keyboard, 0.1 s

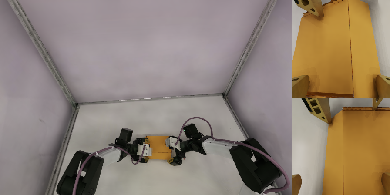R 96 831 353, -79 62 2, 1 -2 100, 90. L -18 836 367, 73 65 23, -5 39 -92, 73. Camera 884, -2 73 68, 100 3 0

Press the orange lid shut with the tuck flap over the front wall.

L> d1 f1 w1 i1 q1 j1 z4
